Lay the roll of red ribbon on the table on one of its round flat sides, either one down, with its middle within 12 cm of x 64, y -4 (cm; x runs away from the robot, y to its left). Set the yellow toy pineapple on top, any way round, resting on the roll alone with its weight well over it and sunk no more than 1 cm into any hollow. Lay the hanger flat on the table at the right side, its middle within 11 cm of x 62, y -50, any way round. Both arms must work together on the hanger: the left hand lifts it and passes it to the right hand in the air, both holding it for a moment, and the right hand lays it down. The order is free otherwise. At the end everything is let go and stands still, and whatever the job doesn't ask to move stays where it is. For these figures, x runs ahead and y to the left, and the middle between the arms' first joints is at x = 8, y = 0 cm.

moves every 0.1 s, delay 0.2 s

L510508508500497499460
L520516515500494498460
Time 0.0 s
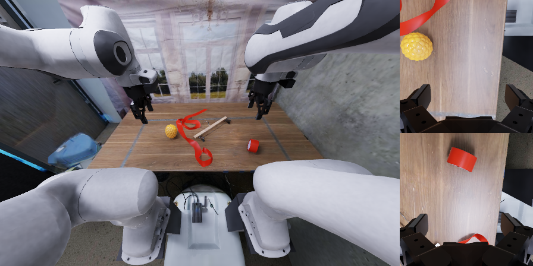C547 R563583356502600499506499400085e568499239 L440583352501600500503500400085e443499233

L530525522499491497460
L528525518498493497473
L531529519497492496488
L533530521497491496500
L536531524498490495500
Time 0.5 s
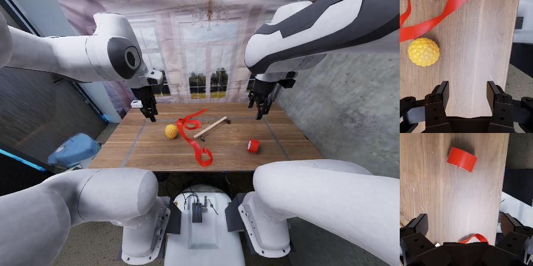C547 R563583356502600499506499400085e568499239 L445587357502600502508502400043e443497238

L529524519498492496500
L530525520497492496500
L532525523497491495500
L537527527498489495500
L530522521498491496500
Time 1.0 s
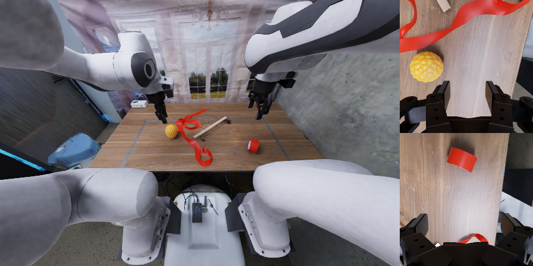C547 R563583356502600499506499400085e568499239 L455595363506600503517502402042e443494249

L532525522497491496500
L533526523497491496500
L537528526498490495500
L530523521498492496500
L532525522497491495500
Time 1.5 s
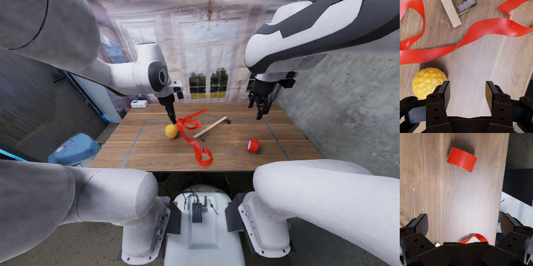C547 R563583356502600499506499400085e568499239 L464602371509600503527501404042e444492260

L533527523497490495500
L537529526498489495500
L531524521498492496500
L533526521497492495500
L534527523497491495500
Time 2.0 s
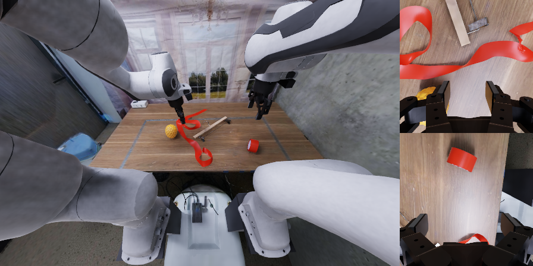C547 R563583356502600499506499400085e568499239 L474610378512599505536500407042e446491273

L537529526498489495500
L531525521498491496500
L533527522498491495500
L534528523498490495500
L537530526498489495500
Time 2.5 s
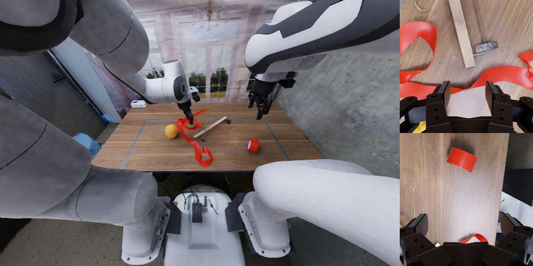C547 R563583356502600499506499400085e568499239 L484618385516599505544498410042e447493287

L530524520497491495500
L532526521497491495500
L533528523498491495500
L535528525498490495500
L531525521498492496500
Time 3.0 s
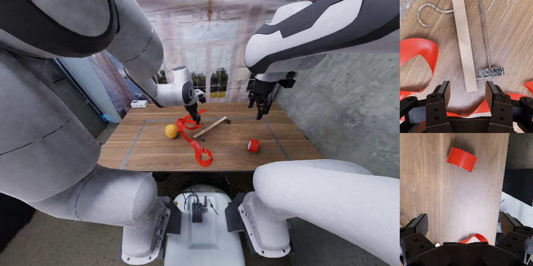C547 R563583356502600499506499400085e568499239 L493625392519598506552495415042e450497299

L529524519498492496500
L525522517498493497500
L521519516499493497500
L519517514499494498500
L516515512499495498500
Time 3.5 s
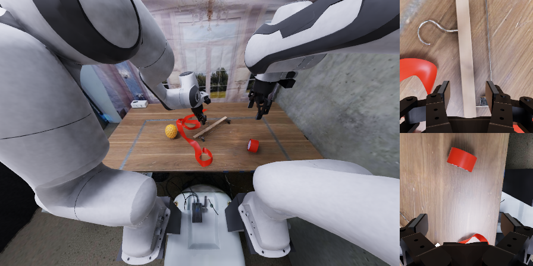C547 R563583356502600499506499400085e568499239 L503632398522597507559493419042e452502309

L514514510499495498500
L512513509499496499500
L511512509499496499500
L510512508499496499500
L510512508499496499500
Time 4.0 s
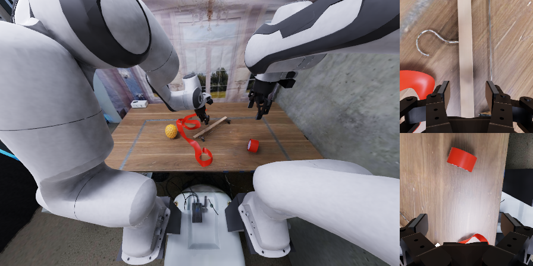C547 R563583356502600499506499400085e568499239 L507635401524597508562491422042e454505313

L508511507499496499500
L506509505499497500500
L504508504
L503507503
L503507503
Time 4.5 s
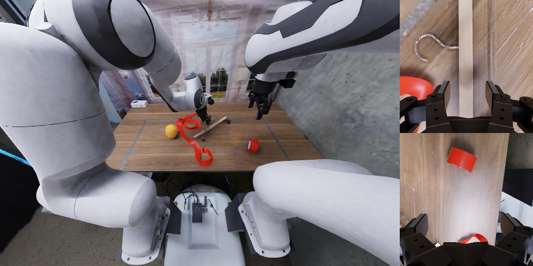C547 R563583356502600499506499400085e568499239 L509637403525597509563491423042e455506315

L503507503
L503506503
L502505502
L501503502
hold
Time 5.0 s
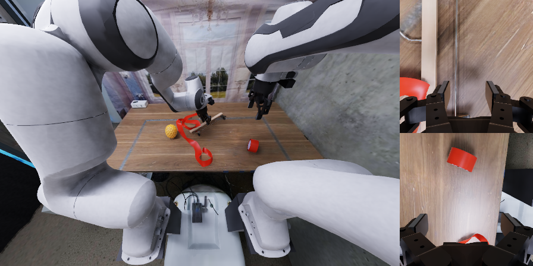C547 R563583356502600499506499400085e568499239 L510638403524597508565490424042e455507316

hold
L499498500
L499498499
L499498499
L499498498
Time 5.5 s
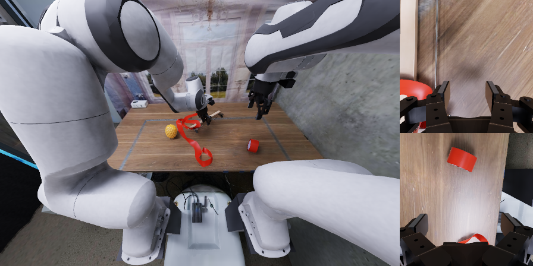C547 R563583356502600499506499400085e568499239 L510639404524597508565490425042e456508317

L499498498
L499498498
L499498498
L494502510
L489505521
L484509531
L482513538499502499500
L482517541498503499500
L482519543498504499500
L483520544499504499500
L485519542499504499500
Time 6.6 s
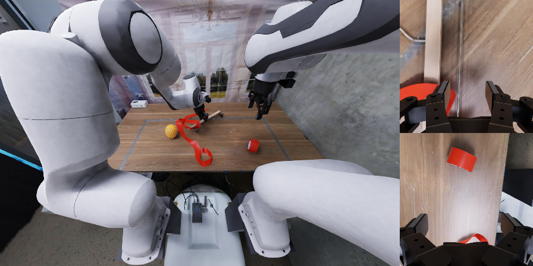C547 R563583356502600499506499400085e568499239 L504640414524597510566491425042e455511322

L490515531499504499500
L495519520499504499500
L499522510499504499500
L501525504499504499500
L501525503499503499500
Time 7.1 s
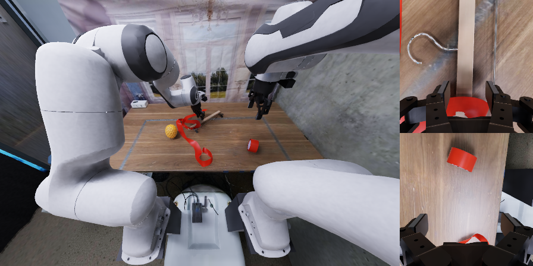C547 R563583356502600499506499400085e568499239 L499645425524597509566491425042e453518329

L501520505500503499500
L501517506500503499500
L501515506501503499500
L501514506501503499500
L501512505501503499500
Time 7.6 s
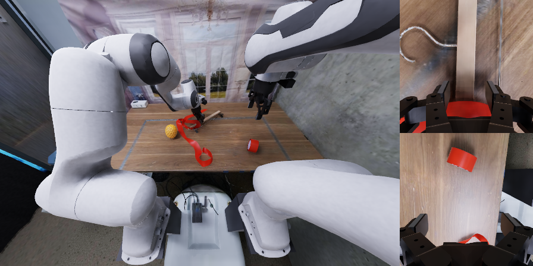C547 R563583356502600499506499400085e568499239 L499651425524597508565490425042e454522332

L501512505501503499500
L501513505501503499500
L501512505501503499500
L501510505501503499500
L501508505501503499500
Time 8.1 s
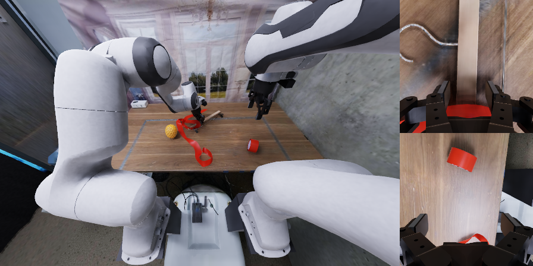C547 R563583356502600499506499400085e568499239 L499654425524597508566490425042e454523333

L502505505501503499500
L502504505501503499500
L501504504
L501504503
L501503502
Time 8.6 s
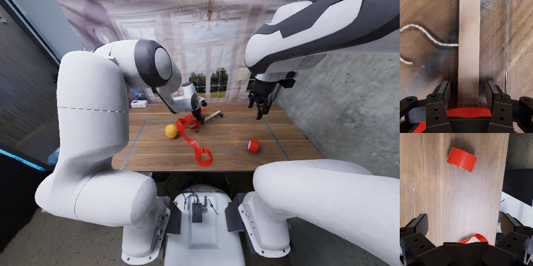C547 R563583356502600499506499400085e568499239 L499656426524597508564491424042e454524334

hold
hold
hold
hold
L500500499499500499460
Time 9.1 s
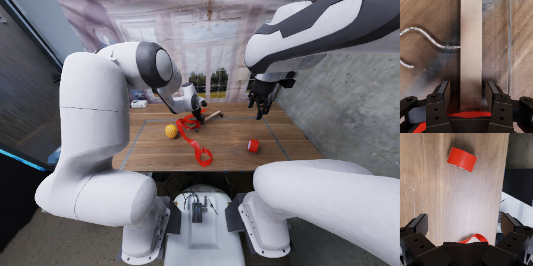C547 R563583356502600499506499400085e568499239 L499656426524597508563491423042e454525335

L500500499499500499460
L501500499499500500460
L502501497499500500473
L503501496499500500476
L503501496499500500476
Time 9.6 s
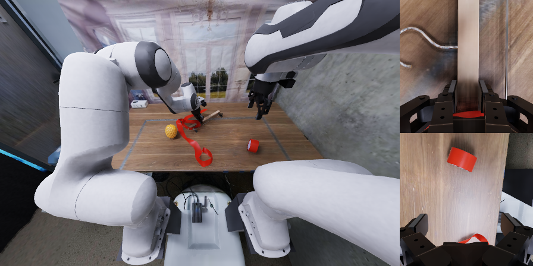C547 R563583356502600499506499400085e568499239 L499656427525597509563491423024e453526335

L502501496499500500476
L502501496
L502501496
L502501496
L502501496
R496506513499499502460 L502486496
R493512526498497503460 L502471496
R489518538497496505460 L502456497
R489519536495496505473 L498454500
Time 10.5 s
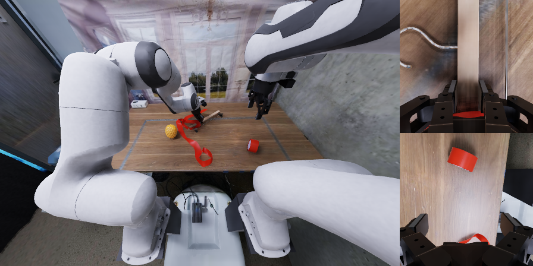C547 R563583357502600500506500400077e568498240 L500656427525597508563490423023e454525335

R487522542494496506488 L496445502
R485524545493495507500 L494442500502500501490
R483525550493494508500 L494439497
R486521541494495506500 L494449496
R487522543494495506500 L499454488503503501490
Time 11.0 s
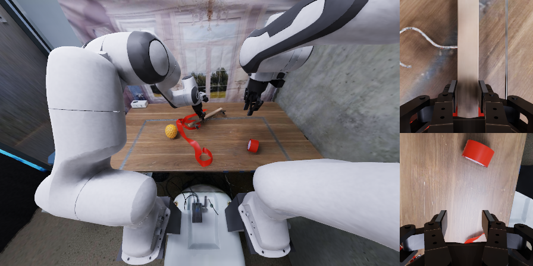C547 R560588368497600498510499401042e568494253 L502645426526597505561488421023e454520331

R486522544495495506500 L503460480503506501490
R484523548495495507500 L507462472502509501490
R487519540495496506500 L503467475502508501490
R487521542495496506500 L504468472503510501490
R486523544495495506500 L506469469504512501490
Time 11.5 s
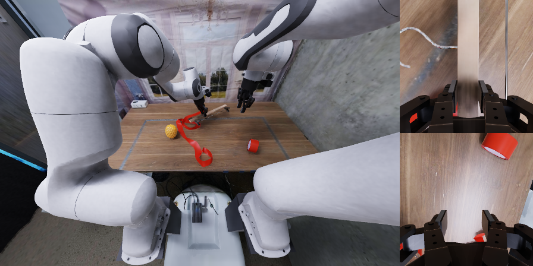C547 R556594382491599493515495401042e567491273 L507634421527596502555487417023e453514325

R485523546495495507500 L508470465503514501490
R487521540496495506500 L505473469503511501490
R489520537496496505500 L503473472503510501490
R490518532496496504500 L500475477504509501490
R490515528496496504500 L498477480504508502490
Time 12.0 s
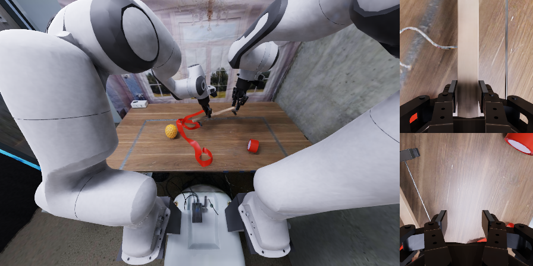C547 R552600395485598490520493402042e566493290 L515628411527596498541486410023e454509320

R491513524496496504500 L497478482504506502490
R492512520496497504500 L496480485503505501490
R493510517496497504500 L494481487503504501490
R494510515497497503500 L492482490503504501490
R494509514497497503500 L491482491504503501490
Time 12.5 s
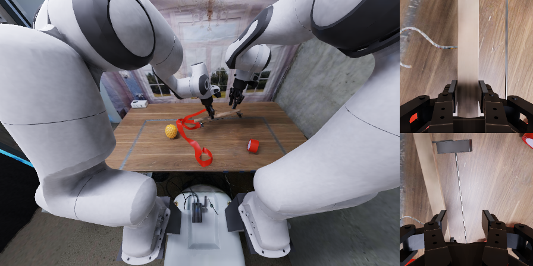C547 R550604403483598487522491403042e565495300 L519625404527596495531487406023e454507316

R494509513497498503500 L492482491504503501490
R494509512497498503500 L492482491504503501490
R495508510497498503500 L491482492503502501490
R496507507497498503500 L490483495503500501490
R497506505497498502500 L488484497503499501490
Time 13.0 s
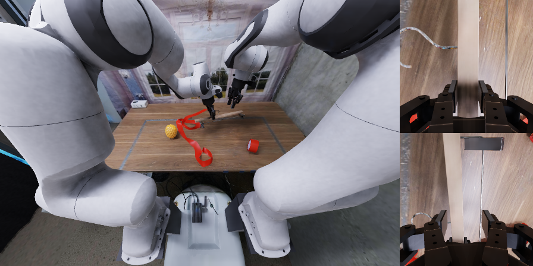C547 R549605407482597486524491403042e564497305 L521624401527596494526487404023e455506315

R497506504498498502500 L488485498504499501490
R498505503498499502500 L488486498504499501490
R498505503498499502500 L488486498504499501490
R498505503 L488486500504499501490
R498504503 L490488501503499501490
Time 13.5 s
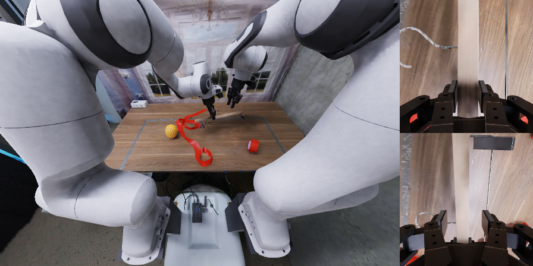C547 R549605408481597485525490404042e564498306 L521623400527596494525487404023e454505313

R498503502 L493492502
R499501501 L497498502
L501502502
R500498499 L502504502
R500498499 L503504503
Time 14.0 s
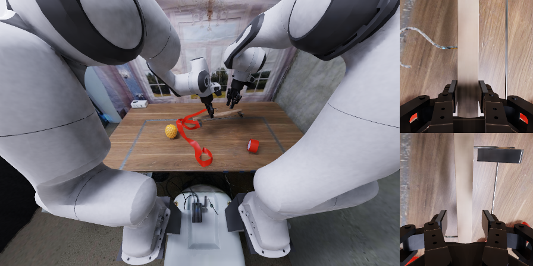C547 R548607409480597484526489404042e564499309 L518619399525597497526490404023e454502309

R500498498 L503503503
R500498498 L503503503
R500499498 L503503503
R500499498 L503503503
R500499498 L503503503
R500499498 L503502503
R500499498 L503500503
R500499498 L503499503
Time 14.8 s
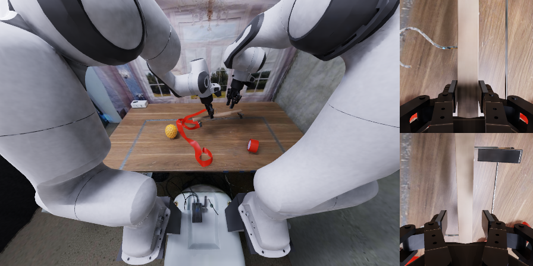C547 R548607409480597484526489404042e564499309 L518620399525597497526490404023e454502310

R500499498 L502498503
R500499498 L502499501
R500499498
R500499498
R500499498
